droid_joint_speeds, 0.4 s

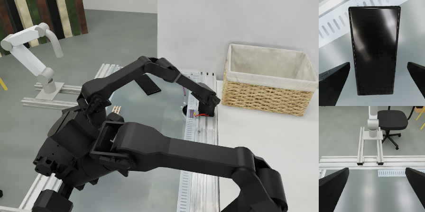R joints -1 70 74 -43 0 0, -354 -302 275, -77 0 -64, 1 100 0, 86. L joints 39 138 123 -75 2 65, -368 19 35, -2 3 -100, 44 90 2, 86. Camera -80 -596 774, -11 76 -65, 99 14 1

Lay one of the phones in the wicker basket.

[0.00, 0.00, 0.00, 0.00, 0.00, 0.00, 0.00, 0.01, 0.04, -0.11, 0.15, 0.03, -0.01, 0.00]
